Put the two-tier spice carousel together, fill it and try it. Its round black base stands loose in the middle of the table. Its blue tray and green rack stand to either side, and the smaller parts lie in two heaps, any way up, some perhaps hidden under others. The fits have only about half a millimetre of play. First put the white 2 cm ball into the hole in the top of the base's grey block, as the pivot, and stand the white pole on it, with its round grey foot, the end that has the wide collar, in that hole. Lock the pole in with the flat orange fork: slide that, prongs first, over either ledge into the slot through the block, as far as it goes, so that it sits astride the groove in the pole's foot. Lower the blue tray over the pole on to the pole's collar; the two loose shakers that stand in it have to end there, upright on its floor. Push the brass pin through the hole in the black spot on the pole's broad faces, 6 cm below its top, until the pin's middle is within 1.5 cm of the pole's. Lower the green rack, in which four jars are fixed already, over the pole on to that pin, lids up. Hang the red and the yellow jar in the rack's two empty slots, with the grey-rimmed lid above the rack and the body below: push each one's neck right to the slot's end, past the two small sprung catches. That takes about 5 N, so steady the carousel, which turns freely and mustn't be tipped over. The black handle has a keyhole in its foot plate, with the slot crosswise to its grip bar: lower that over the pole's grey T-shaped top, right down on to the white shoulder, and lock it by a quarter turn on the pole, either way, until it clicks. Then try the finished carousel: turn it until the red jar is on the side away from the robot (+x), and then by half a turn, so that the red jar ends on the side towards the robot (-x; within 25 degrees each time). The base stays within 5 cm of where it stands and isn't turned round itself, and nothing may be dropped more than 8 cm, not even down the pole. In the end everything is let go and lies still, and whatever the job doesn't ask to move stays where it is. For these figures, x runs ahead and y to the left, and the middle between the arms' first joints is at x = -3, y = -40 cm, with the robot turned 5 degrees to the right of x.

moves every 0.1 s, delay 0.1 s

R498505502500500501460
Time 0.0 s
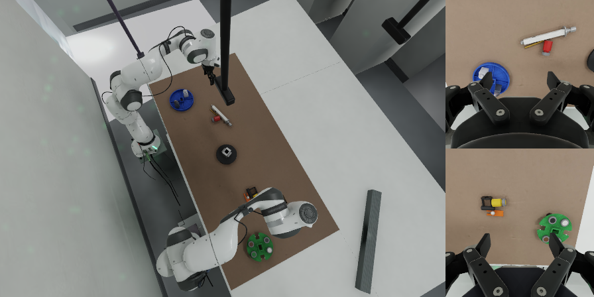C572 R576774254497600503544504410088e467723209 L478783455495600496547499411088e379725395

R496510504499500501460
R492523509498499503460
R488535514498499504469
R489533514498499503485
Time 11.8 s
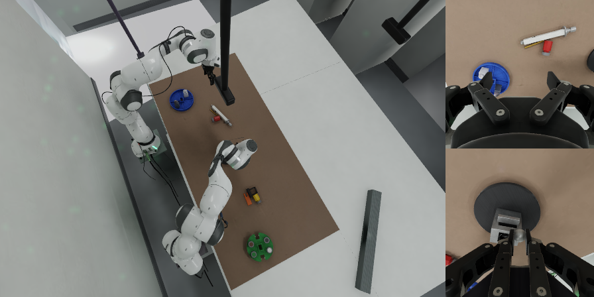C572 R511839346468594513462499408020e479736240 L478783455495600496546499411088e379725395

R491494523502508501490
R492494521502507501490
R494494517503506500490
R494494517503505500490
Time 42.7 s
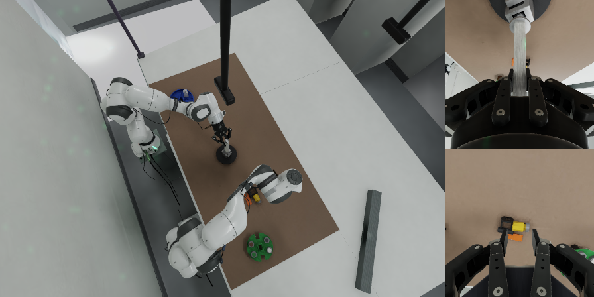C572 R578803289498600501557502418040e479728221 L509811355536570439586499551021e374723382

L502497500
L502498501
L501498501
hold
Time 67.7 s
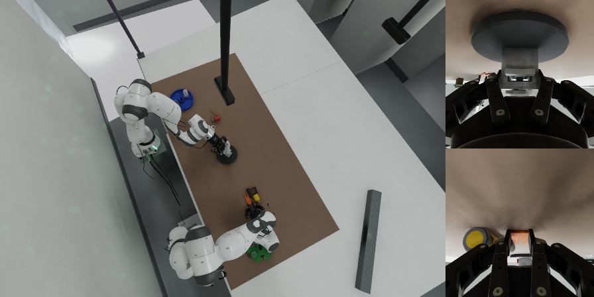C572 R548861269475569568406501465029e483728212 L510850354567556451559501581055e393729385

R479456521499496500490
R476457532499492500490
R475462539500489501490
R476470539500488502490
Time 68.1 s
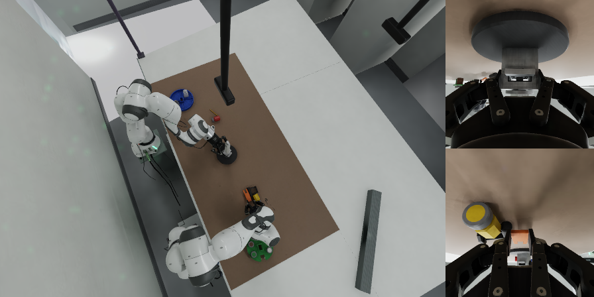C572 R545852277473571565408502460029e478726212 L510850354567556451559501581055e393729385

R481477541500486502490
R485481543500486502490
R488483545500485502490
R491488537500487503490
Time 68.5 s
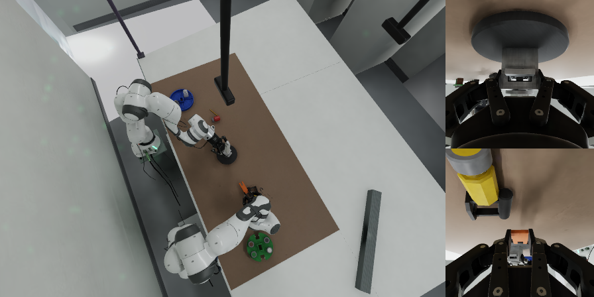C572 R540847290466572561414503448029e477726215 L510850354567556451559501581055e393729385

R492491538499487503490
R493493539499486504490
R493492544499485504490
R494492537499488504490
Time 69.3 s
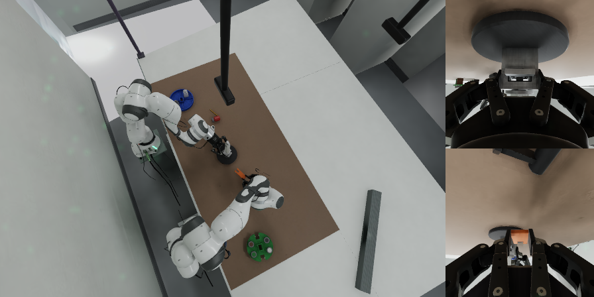C572 R537844311454573550429503430029e484731223 L510850354567556451559501581055e393729385

R494491538498487503490
R494492537498486503490
R494492538498486503490
R495492535498488503490
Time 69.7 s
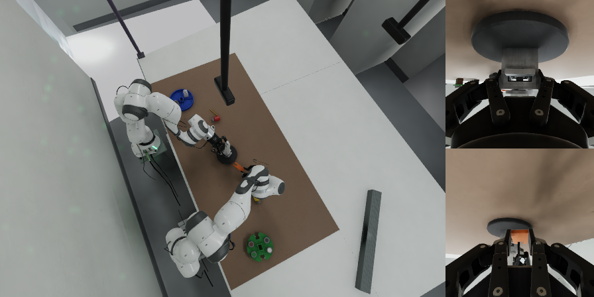C572 R534841325447573543439503420029e488736230 L510850354567556451559501581055e393729385

R496495530498489503490
R497497523498490503490
R498497518498491503490
R498497514498492503490
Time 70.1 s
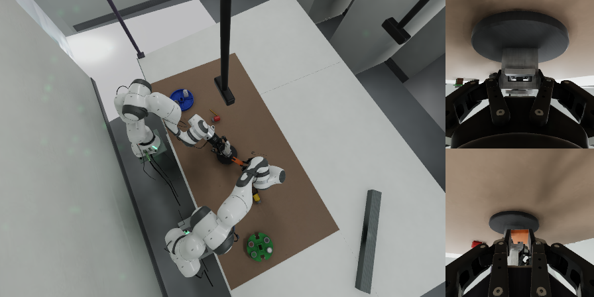C572 R533842334444574538447503415029e492741235 L510850354567556451559501581055e393729385

R498496511498493503490
R497496509497494503490
R497495506497495502490
R497497505497495502490
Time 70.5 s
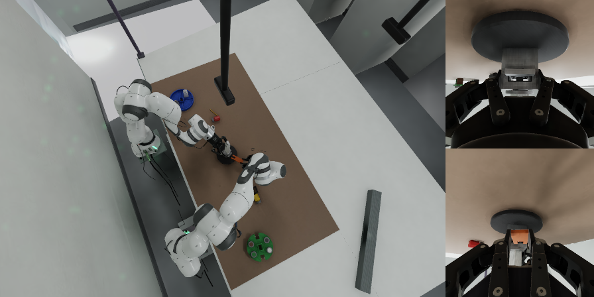C572 R533842338442574535451503413029e495744238 L510850354567556451559501581055e393729385

R497498504498494502490
R496499503498494503490
R497498501498495503490
R498497499498496503490
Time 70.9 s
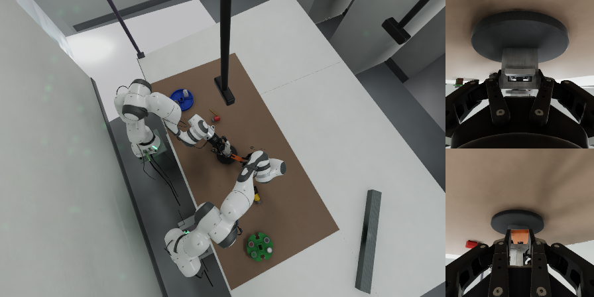C572 R533843339441574533454502411029e496746240 L510850354567556451559501581055e393729385

R498496498498497502490
R498494497498497502490
R497493496498497502490
R497493496498497502490
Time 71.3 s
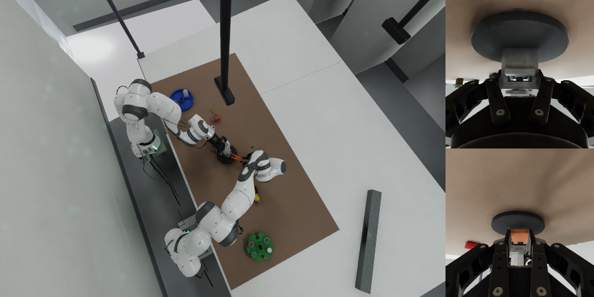C572 R533844340440574532455502411029e497747240 L510850354567556451559501581055e393729385

R498495497
R499497499
hold
hold
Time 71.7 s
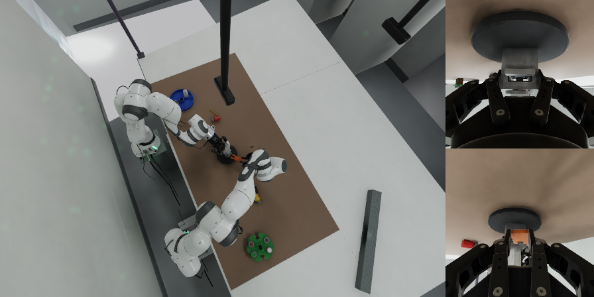C572 R533842339439574529457500410029e497747240 L510850354567556451559501581055e393729385

hold
hold
hold
hold
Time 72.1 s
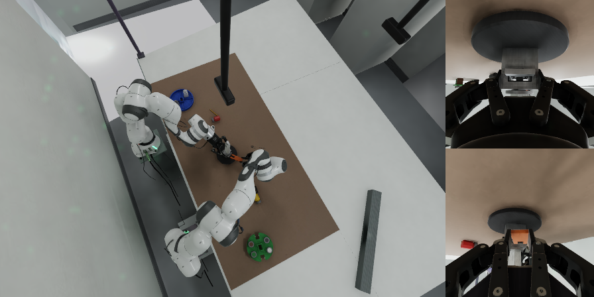C572 R532842339439573529457500410029e497748241 L510850354567556451559501581055e393729385

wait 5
R497500500501501500490
R494500502502501500490
R493500502
R494501502
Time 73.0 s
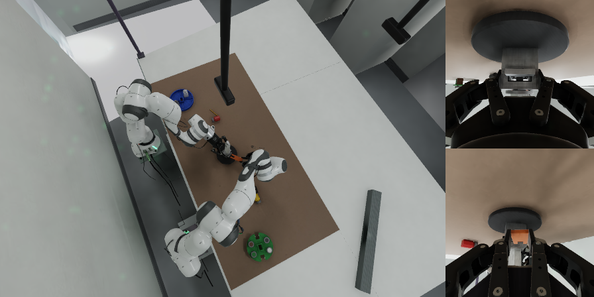C572 R532842339438573529457500410029e497748241 L510850354567556451559501581055e393729385

R495501500
R494502501502502500490
R493504503502502500490
R492504504502502500490
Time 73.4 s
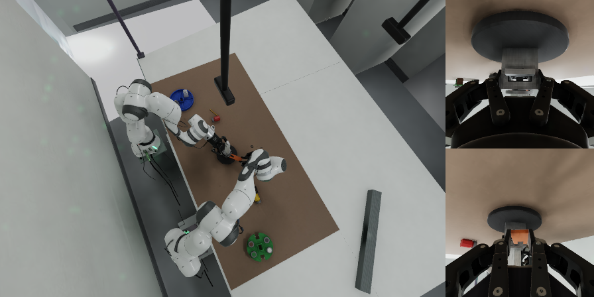C572 R531842340438573529458500409029e497748241 L510850354567556451559501581055e393729385

R493505504502503499490
R494506504502503499490
R495507503502503499490
R495507502502502500490
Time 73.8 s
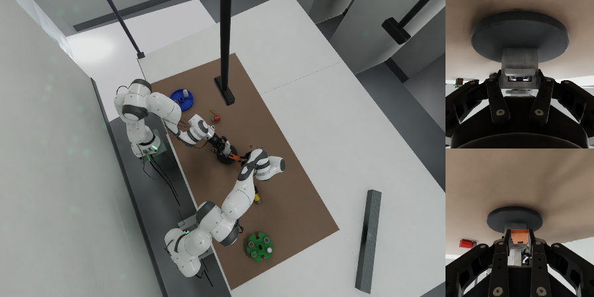C572 R530844340438573529457500410029e497748241 L510850354567556451559501581055e393729385

R496506502
R497504502502502500490
R497504504502502500490
R496503505502502499490
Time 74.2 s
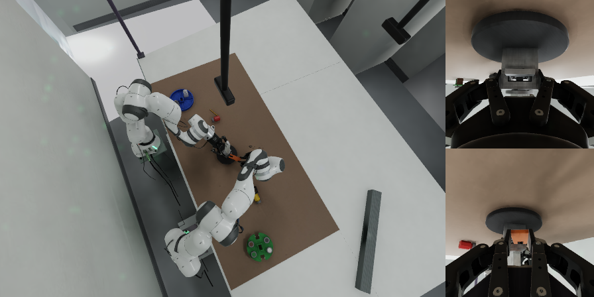C572 R530844340438573529457500410029e497748241 L510850354567556451559500581055e393729385

R495503506502502499490
R494503508502502499490
R494503508502502500490
R495503508502502500490
R497503508502503500490
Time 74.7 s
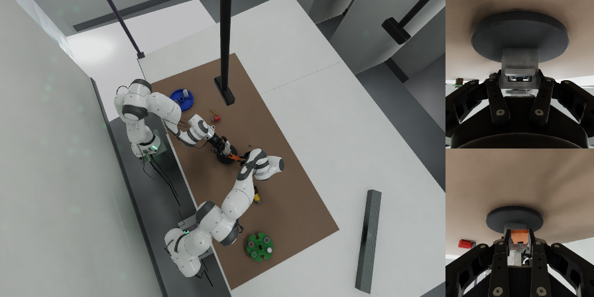C572 R529844341438573529458500409029e497748241 L510850354567556451559500581055e393729385

R498503509502503500490
R499503510502503500490
R500503511502503500490
R501503511502503500490
R501503512502502500490
R500503512
R500503512
R498503511502503500490
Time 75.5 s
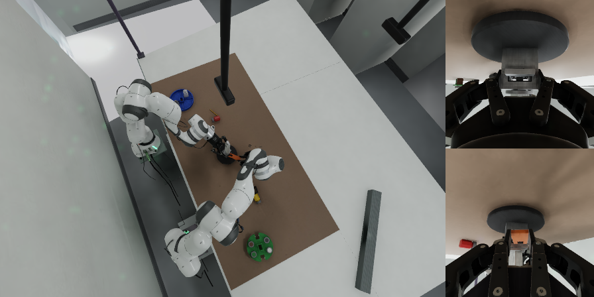C572 R529844342438573529458501409029e497748241 L510850354567556451559500581055e393729385

R497503510501503500490
R495503510502506500490
R493503509502508500490
R490503507502510501490
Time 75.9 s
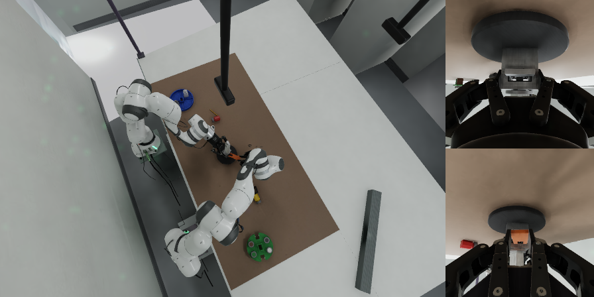C572 R529845343439573530456500410029e497748241 L510850354567556451559500581055e393729385

R487502503502512501490
R485499500503513501490
R485497499503514501490
R488496499503512500490
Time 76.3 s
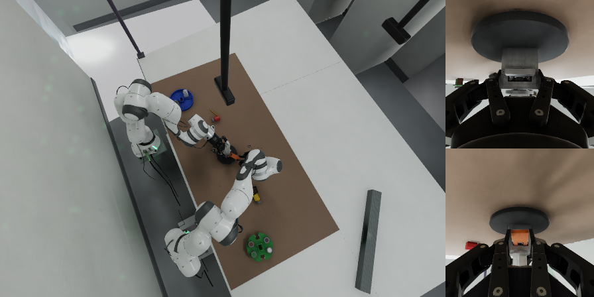C572 R527846343440572535449500414029e496746240 L510850354567556451559500581055e393729385

R488495499502511500490
R487494499502510500490
R487494500502509500490
R486494502502508499490
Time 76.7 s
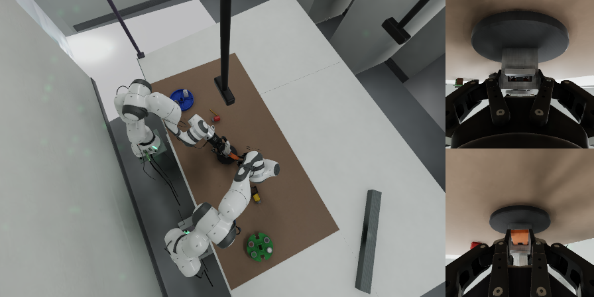C572 R526846343442572539444500417029e493744239 L510850354567556451559500581055e393729385

R485494504502506499490
R487494503502505500490
R486495505502504500490
R484495506502504501490
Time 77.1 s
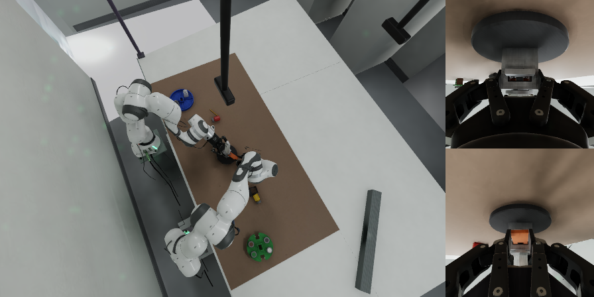C572 R524846343444572540442500418029e492742238 L510850354567556451559500581055e393729385

R485495506502504501490
R483495507502504500490
R481495509502504500490
R478494511502504500490
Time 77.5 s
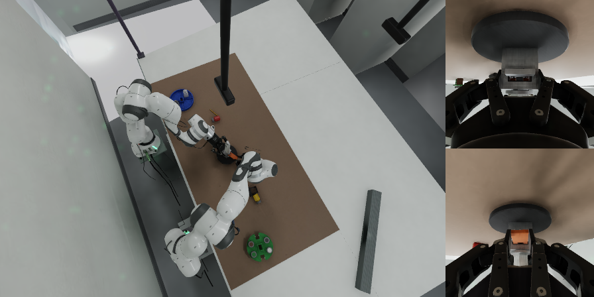C572 R524846343444573540442500419029e492742238 L510850354567556451559500581055e393729385

R477494512502503501490
R477494512503503501490
R477494512503503501490
R476493513503503501490
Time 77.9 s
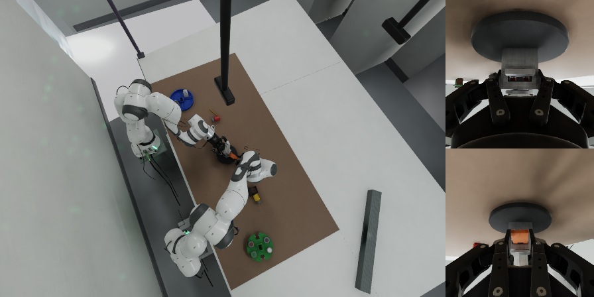C572 R524846344445573540441500419029e491742238 L510850354567556451558500581055e393729385

R477493513503503501490
R477493513503503501490
R477493512503503502490
R477493512503503502490
